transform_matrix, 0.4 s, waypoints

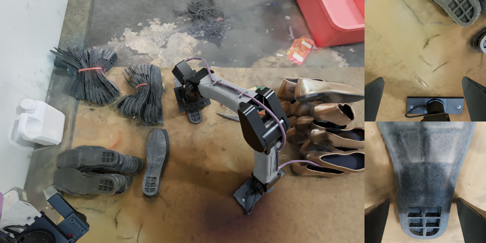R 397 -237 15, 20 -8 -98, -40 -92 -1, 76. L 276 274 297, 45 0 -89, 2 -100 0, 87. Camera 167 13 821, 25 -21 -95, -64 -77 0
right matrix: 0.895 -0.401 0.196 0.397 -0.394 -0.916 -0.077 -0.237 0.211 -0.008 -0.978 0.015; gripper: 0.076
left matrix: 0.894 0.015 0.448 0.276 0.015 -1.000 0.004 0.274 0.448 0.003 -0.894 0.297; gripper: 0.087

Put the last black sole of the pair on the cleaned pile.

right matrix: 0.900 -0.401 0.171 0.384 -0.394 -0.916 -0.077 -0.236 0.187 0.002 -0.982 0.010; gripper: 0.019
left matrix: 0.893 0.015 0.449 0.276 0.015 -1.000 0.004 0.274 0.449 0.003 -0.894 0.298
